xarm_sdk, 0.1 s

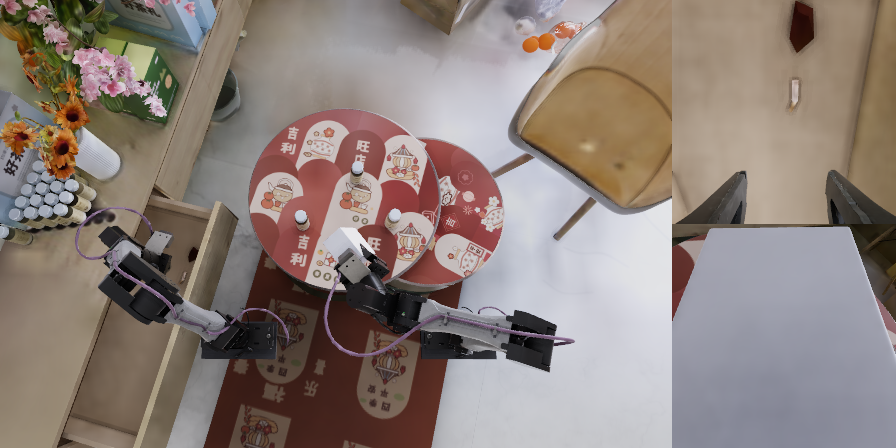R 200 -10 182, 79 36 -50, 58 -72 38, 55. L 205 565 -20, 2 1 -100, -26 -97 -2, 41. Camera 6 31 1262, 25 0 -97, 0 -100 0
right.set_servo_cartesian([200.4, -10.2, 181.6, 142.9, -51.2, 69.0])
right.set_gripper_position(519)
left.set_servo_cartesian([204.6, 565.1, -19.6, -179.0, -0.7, -15.0])
left.set_gripper_position(391)

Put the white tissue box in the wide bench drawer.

right.set_servo_cartesian([200.4, -10.1, 181.7, 142.9, -51.3, 68.9])
right.set_gripper_position(139)
left.set_servo_cartesian([199.3, 556.4, 56.7, -180.8, -2.8, -12.0])
left.set_gripper_position(461)
